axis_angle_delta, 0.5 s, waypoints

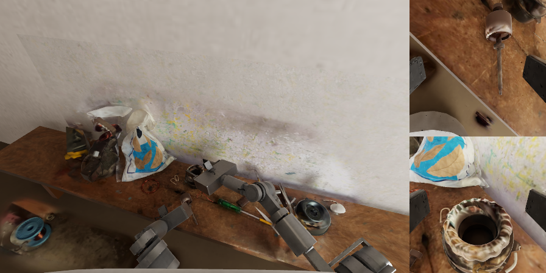R 643 38 122, 67 63 -38, 68 -73 -1, 94. L 422 114 95, 59 -8 -80, 40 -83 38, 94. Base. Camera 59 0 809, 76 0 -65, 1 -100 0

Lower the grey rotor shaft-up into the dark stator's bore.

right position: 0.8 0.9 -4.7; rotation: 0.33 0.88 -0.36 0.4; gripper: 9.4
left position: 0.0 0.0 0.0
base: 0.0 0.0 0.0
